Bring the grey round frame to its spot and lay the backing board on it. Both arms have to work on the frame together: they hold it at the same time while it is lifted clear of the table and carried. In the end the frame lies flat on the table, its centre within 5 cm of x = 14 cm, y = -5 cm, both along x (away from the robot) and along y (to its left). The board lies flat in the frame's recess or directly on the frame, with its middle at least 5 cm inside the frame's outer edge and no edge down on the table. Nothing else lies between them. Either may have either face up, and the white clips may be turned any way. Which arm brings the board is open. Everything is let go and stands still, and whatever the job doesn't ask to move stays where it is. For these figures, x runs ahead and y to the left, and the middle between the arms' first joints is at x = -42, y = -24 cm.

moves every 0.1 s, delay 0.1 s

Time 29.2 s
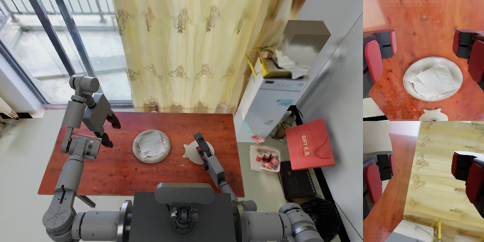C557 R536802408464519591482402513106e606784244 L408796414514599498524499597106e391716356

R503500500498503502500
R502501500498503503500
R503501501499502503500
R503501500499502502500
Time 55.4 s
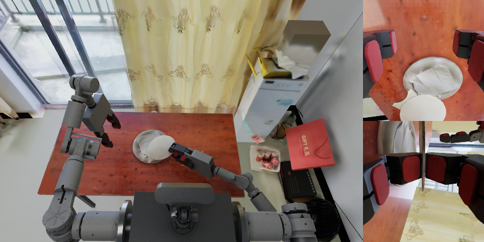C557 R492800395418524552479403512002e630787289 L408796414514599498524499597106e391716356

R490502510498496498499e496495526
R489501510498496498499e497494527
R490502509498497498499
R491501508499497499499
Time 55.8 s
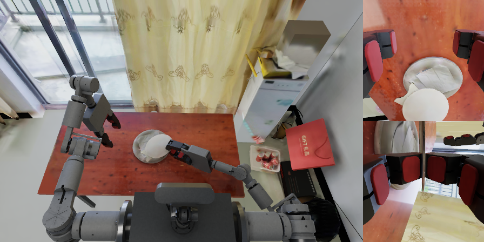C557 R488801399416528547475404513002e627785299 L408796414514599498524499597106e391716356

R492502507499497499499
R495500505
R495501503499499499499
R494504502
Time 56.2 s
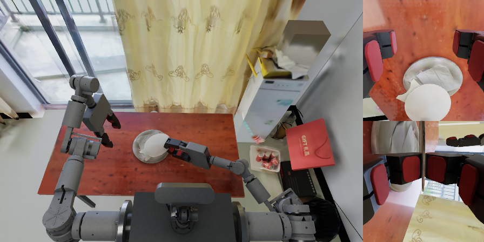C557 R486803402415531544473405515002e625784304 L408796414514599498524499597106e391716356

R494505503499500499499
R495505502
R496503502500499499499
R496503502500499498499
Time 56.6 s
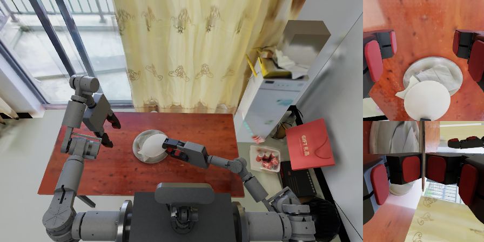C557 R483804402415532542472405515002e622784306 L408796414514599498524499597106e391716356

R496503502
R497502502
R497502502499500499499
R497502501
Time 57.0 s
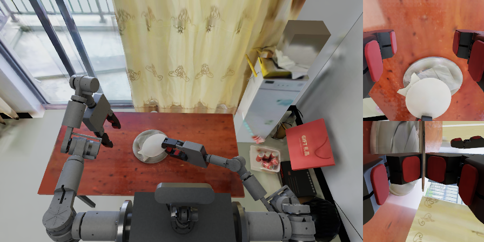C557 R482805403416534542470406516002e621784308 L408796414514599498524499597106e391716356

R498502501
R498502501
R498502501
R498501501499500499499
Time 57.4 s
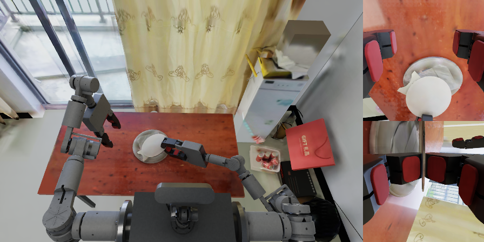C557 R481806404416535542469406516002e620783309 L408796414514599498524499597106e391716356

R498501501
R498501501
R498502501
R498501501
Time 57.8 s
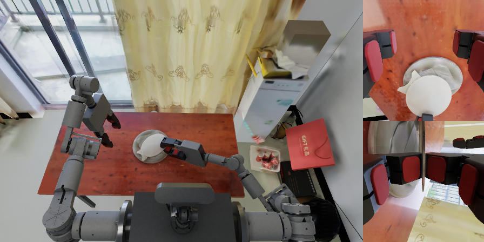C557 R480806404416535542469407517002e619783310 L408796414514599498524499597106e391716356

R498501501
R499501501500499499499
R499502500
R498501501
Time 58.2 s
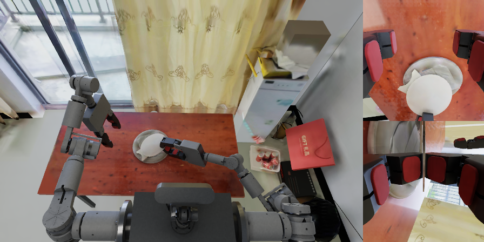C557 R480807405416536541468407517002e618783310 L408796414514599498524499597106e391716356

R498501501
hold
hold
hold
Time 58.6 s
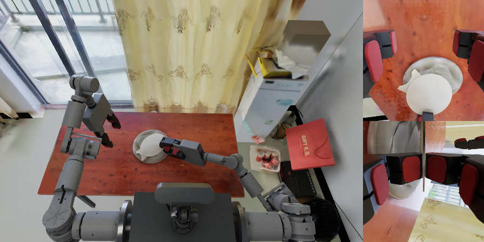C557 R479807405416536541468407517002e617782311 L408796414514599498524499597106e391716356

hold
R501503500499500497499
R503506501497501494499
R505508500495501491514
R506509499495500488509
R506506498495499487523
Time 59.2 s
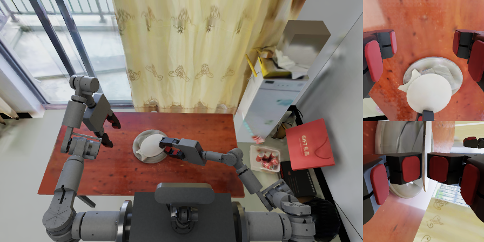C557 R480810404421547539459412523004e615780316 L408796414514599498524499597106e391716356

R507504497494500487522
R508502496496500491521
R509500496498500495523
R511498495499500498521
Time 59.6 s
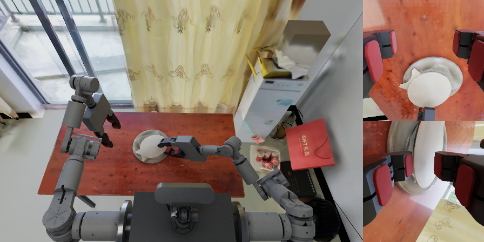C557 R483811403429561535446421528038e610774326 L408796414514599498524499597106e391716356

R512497494500500499532
R512497495500500500505
R518491492499500500521
R524485489499501500525
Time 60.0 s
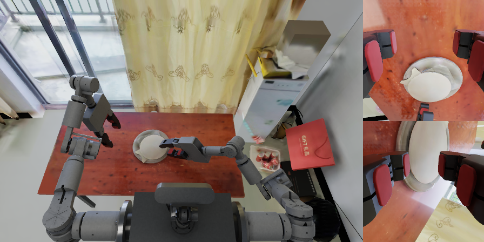C557 R488810400430562534444422528073e615774326 L408796414514599498524499597106e391716356

R527479488501501502526
R527473487502500503526
R524469488503500506507e542496491
R521466490504500510500e547497484
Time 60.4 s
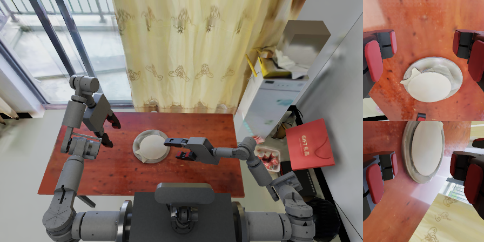C557 R499800395427559536448419526106e625773324 L408796414514599498524499597106e391716356

R513481495503500506500
R504497498
hold
hold
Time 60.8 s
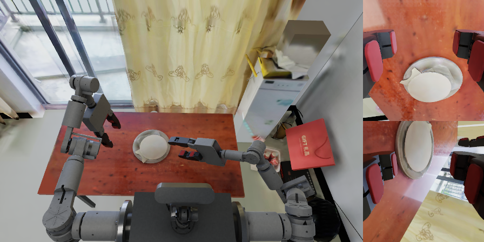C557 R503793394424552538454415524106e635773320 L408796414514599498524499597106e391716356

hold
hold
hold
hold
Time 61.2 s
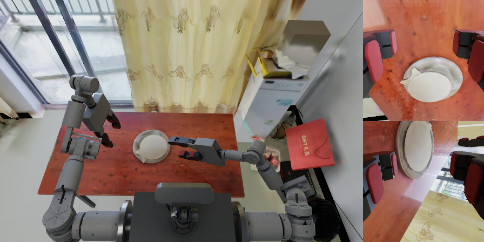C557 R503793394424552538454415524106e635773320 L408796414514599498524499597106e391716356

hold
hold
hold
hold
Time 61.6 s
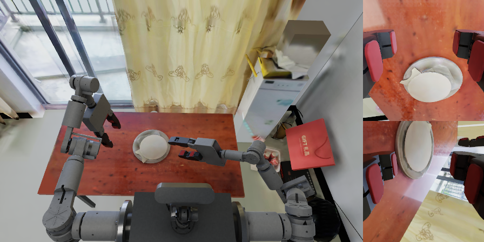C557 R503793394424552538454415524106e635773320 L408796414514599498524499597106e391716356

hold
hold
hold
hold
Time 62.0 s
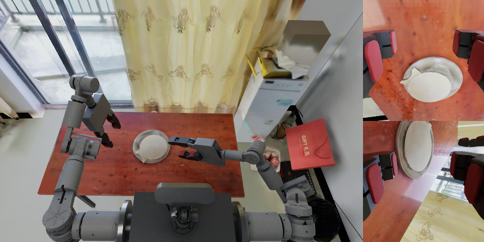C557 R503793394424552538454415524106e635773320 L408796414514599498524499597106e391716356

done
